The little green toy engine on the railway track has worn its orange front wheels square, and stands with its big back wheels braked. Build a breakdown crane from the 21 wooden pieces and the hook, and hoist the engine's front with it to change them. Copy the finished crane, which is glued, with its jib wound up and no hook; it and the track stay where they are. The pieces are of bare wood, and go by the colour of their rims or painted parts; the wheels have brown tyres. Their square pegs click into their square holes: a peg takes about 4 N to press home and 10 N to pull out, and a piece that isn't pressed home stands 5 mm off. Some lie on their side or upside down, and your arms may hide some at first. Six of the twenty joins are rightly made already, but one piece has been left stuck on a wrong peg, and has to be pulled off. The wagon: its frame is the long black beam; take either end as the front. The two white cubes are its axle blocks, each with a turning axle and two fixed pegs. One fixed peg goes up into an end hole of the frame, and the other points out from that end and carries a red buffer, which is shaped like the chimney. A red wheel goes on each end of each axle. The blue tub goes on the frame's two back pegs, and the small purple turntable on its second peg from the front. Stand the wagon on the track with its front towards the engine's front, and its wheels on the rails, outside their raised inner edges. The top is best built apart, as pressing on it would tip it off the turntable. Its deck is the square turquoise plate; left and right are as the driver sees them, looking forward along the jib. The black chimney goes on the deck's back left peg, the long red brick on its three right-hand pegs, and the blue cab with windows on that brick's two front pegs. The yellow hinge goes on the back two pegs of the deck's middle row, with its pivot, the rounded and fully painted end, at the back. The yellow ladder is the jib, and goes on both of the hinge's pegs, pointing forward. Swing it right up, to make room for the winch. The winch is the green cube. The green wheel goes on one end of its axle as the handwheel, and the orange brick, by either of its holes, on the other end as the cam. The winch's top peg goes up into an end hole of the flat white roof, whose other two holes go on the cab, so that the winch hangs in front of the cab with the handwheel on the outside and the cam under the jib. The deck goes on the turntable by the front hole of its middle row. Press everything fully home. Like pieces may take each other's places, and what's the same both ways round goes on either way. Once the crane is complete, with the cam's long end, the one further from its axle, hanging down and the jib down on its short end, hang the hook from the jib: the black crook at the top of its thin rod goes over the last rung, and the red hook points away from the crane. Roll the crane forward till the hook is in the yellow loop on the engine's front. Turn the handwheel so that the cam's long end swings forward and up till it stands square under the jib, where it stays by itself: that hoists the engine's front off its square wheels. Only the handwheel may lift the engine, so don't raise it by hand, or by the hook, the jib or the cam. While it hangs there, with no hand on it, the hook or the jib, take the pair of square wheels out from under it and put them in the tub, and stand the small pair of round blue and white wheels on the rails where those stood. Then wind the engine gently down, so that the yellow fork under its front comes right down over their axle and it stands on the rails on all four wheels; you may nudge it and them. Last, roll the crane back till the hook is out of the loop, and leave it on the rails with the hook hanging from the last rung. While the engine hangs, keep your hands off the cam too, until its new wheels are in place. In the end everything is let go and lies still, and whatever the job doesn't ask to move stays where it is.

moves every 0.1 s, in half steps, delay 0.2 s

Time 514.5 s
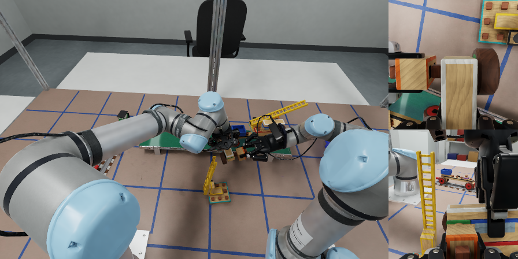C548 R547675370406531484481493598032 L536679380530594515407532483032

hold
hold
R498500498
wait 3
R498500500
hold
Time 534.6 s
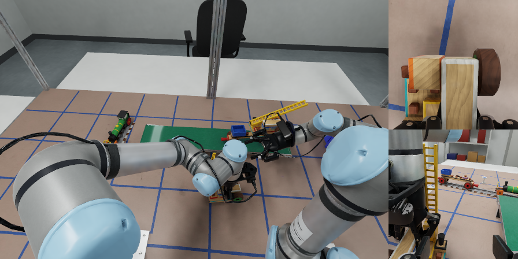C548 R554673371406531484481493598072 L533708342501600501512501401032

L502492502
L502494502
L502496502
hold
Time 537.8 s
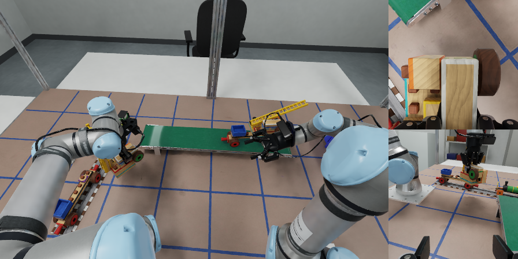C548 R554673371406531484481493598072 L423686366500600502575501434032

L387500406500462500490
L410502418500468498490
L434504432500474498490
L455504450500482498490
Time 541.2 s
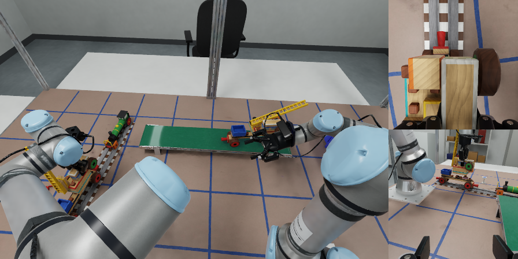C548 R554673371406531484481493598072 L383688352499600502598501481032

L500510498
L500510498
L500510498
L500508498
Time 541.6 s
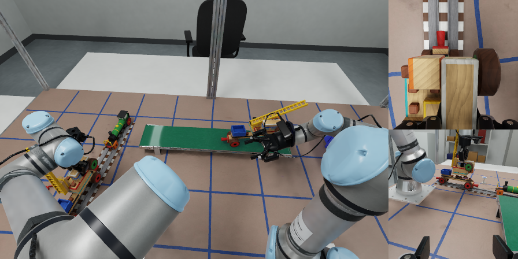C548 R554673371406531484481493598072 L383689352499600502598501481032

L500508498
L502508498
L502508498
L502506498
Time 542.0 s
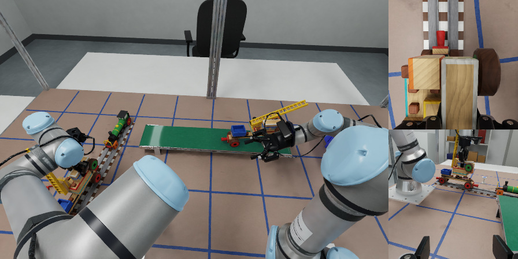C548 R554673371406531484481493598072 L383690352499600502598501481032

L500506498
L500504498
hold
hold
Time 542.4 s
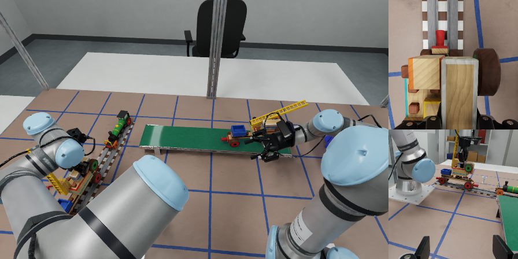C548 R554673371406531484481493598072 L383690352499600502598501481032

L500502500
L502502500
hold
L502502502
L500502502
hold
L500502502
L500502500
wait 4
L500502500
L500504500
L498506500
L498506500
L500506500
L500506500
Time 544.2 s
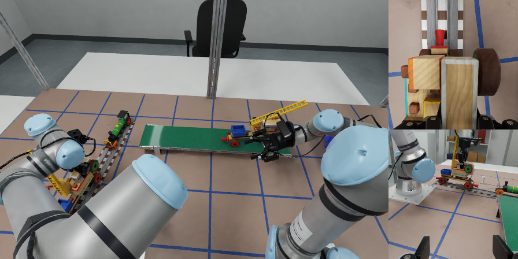C548 R554673371406531484481493598072 L383692352499600502598501481032

L500506500
L500506500
L500508500
L500506500
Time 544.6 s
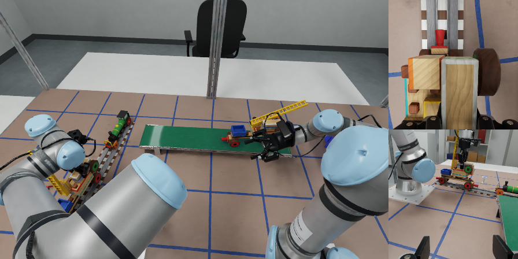C548 R554673371406531484481493598072 L383692352499600502598501481032

L500506500
L500506498
L500506498
L500504498
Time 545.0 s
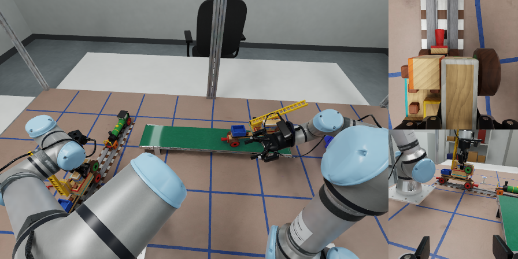C548 R554673371406531484481493598072 L383693352499600502598501481032

hold
hold
hold
L500500500500500500516
L500500500500500500516
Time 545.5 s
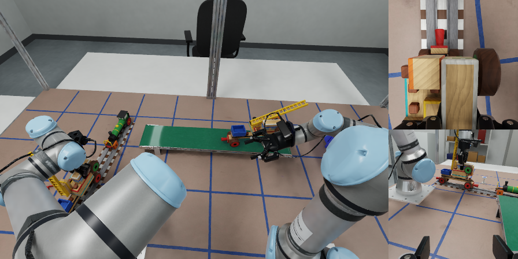C548 R554673371406531484481493598072 L383693352499600502598501481032

L500500500500500500516
L500500500500500500516
L500498500500500500515
L500496500
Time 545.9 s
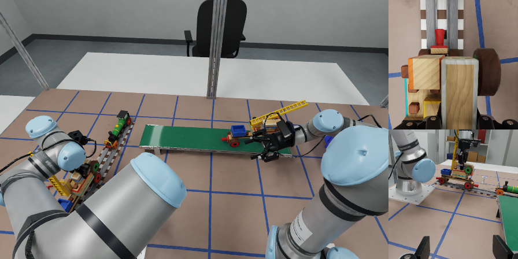C548 R554673371406531484481493598072 L383693352499600502598501481039

L500484500
L500472500
L498468500
L498462500
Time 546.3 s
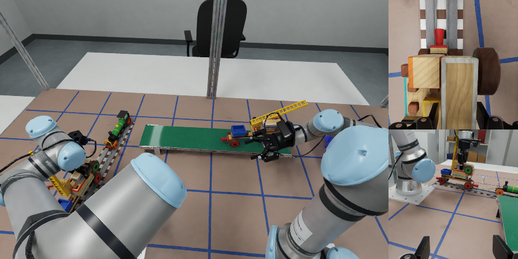C548 R554673371406531484481493598072 L383693352499600502598501481047

L498458500
L500462500
L500458500500500500525
L500456500500500500525
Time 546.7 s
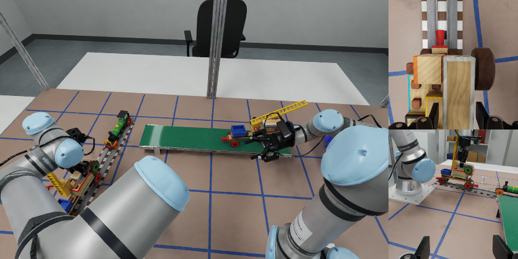C548 R554673371406531484481493598072 L383689352499600502598501481047

L500458500500500500525
L498468500500500500525
L498478500500500500516
L498488500
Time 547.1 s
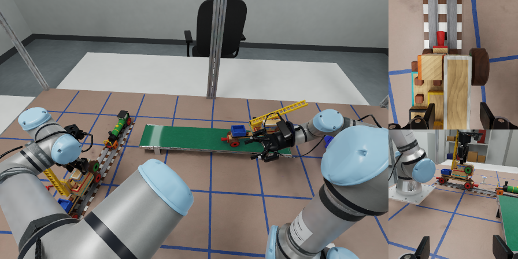C548 R554673371406531484481493598072 L383684352499600502598501480063

L498492500
L498496500
hold
hold
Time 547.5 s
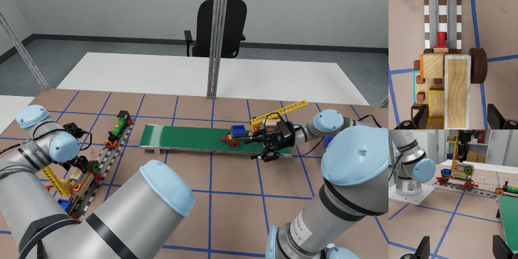C548 R554673371406531484481493598072 L383682352499600502598501480072

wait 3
L498490502
L491458509
L479410516
L472356523
L470304523
